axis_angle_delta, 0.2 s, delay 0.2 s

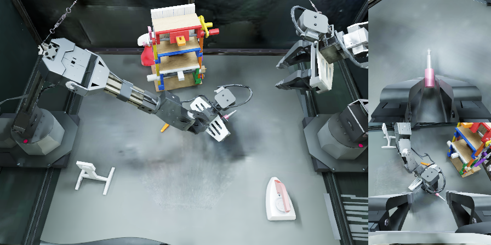R 18 -211 322, 19 68 -71, 98 -21 6, 48. L 83 -110 35, 49 -57 -67, -81 -58 -10, 13. Camera -428 0 810, 54 2 -84, 2 -100 -1

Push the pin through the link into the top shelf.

right position: 3.0 8.1 -0.4; rotation: 0.51 -0.48 -0.71 25.0; gripper: 4.8
left position: -8.8 4.3 4.2; rotation: -0.10 -0.99 -0.02 30.7; gripper: 0.0
